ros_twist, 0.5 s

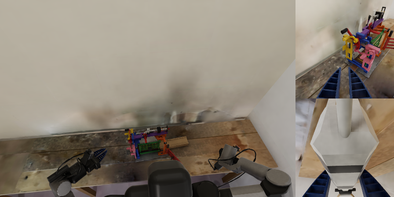R 278 -537 78, 25 -43 -87, 87 50 0, 46. L 328 304 269, 67 -67 -32, -70 -71 0, 14. Camera -65 41 1203, 65 -4 -76, -9 -100 -3

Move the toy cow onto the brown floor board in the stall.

right_twist: {linear: {x: 0.004, y: 0.011, z: 0.065}, angular: {x: 0.24, y: -0.07, z: -0.16}}
right_gripper: {position: 0.000}
left_twist: {linear: {x: 0.000, y: 0.000, z: 0.000}, angular: {x: 0.00, y: 0.00, z: 0.00}}
left_gripper: {position: 0.013}
